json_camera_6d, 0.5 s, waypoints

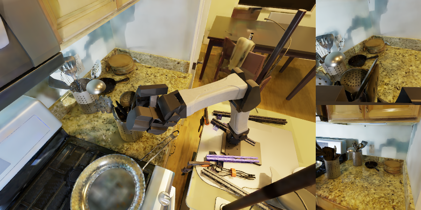R -71 0 620, -38 -55 74, 92 -13 38, 28. Camera 704, 0 -67 -75
{"arm": {"position": [-0.071, 0.000, 0.620], "rotation": [0.116, -0.824, -0.555, 0.916, -0.127, 0.380], "gripper": 0.028}}

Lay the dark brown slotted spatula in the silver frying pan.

{"arm": {"position": [-0.072, 0.001, 0.620], "rotation": [0.117, -0.831, -0.543, 0.911, -0.128, 0.392], "gripper": 0.028}}
